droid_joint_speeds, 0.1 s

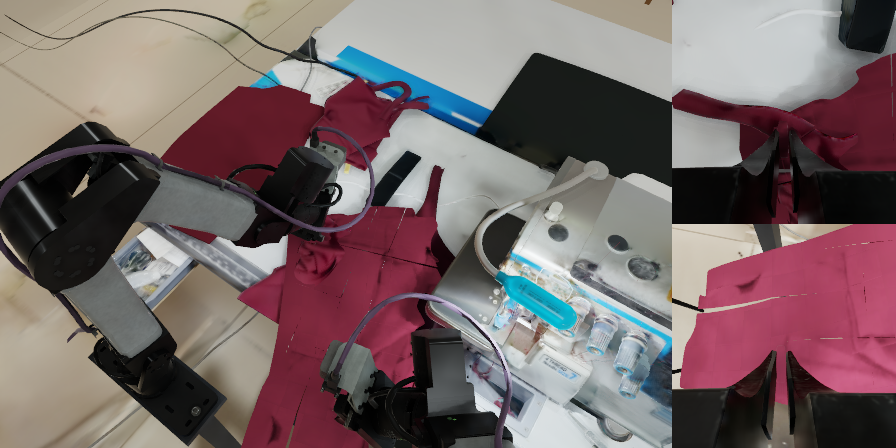R joints 41 77 26 -10 -47 -47, 114 -10 40, -23 77 -59, 97 23 -8, 9. L joints -10 92 36 11 -14 -14, 358 218 27, 71 12 -69, 16 -99 0, 9. Camera -17 -92 754, 45 32 -84, 58 -81 0

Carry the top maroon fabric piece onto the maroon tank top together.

[0.01, 0.12, -0.06, 0.18, 0.02, -0.05, 1.00, 0.00, 0.12, -0.03, 0.12, -0.01, -0.03, 1.00]
